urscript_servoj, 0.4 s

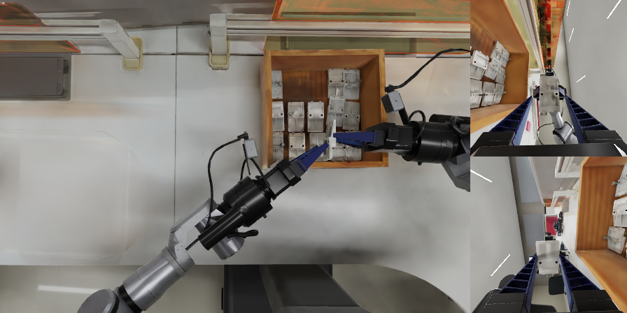R joints -34 -41 34 -71 -146 65 -107, 382 -23 245, 14 99 0, 0 0 -100, 44. L joints -7 48 -43 -114 25 -12 -6, 358 10 245, 64 -76 0, 0 0 100, 71. Camera 303 204 952, 5 -2 -100, 0 -100 2
servoj([-0.5883, -0.7237, 0.5997, -1.2463, -2.5544, 1.1360, -1.8714]) # right
rq_move(145) # right
servoj([-0.1257, 0.8414, -0.7505, -1.9972, 0.4437, -0.2165, -0.1010]) # left
rq_move(79) # left

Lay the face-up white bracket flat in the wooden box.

rq_move(186) # right
servoj([-0.1333, 0.8039, -0.7560, -1.9967, 0.4363, -0.1860, -0.0854]) # left
rq_move(87) # left
